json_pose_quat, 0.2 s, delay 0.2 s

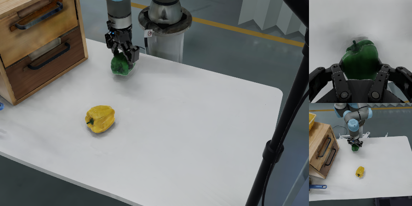R 364 211 63, 0 0 -100, 19 -98 0, 67. Camera 895 1075 929, -42 -54 -73, -79 61 0
{"arm": {"position": [0.364, 0.211, 0.063], "rotation": [0.001, 0.996, 0.095, -0.001], "gripper": 0.067}}

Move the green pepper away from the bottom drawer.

{"arm": {"position": [0.337, 0.211, 0.052], "rotation": [0.001, 0.995, 0.095, -0.001], "gripper": 0.027}}
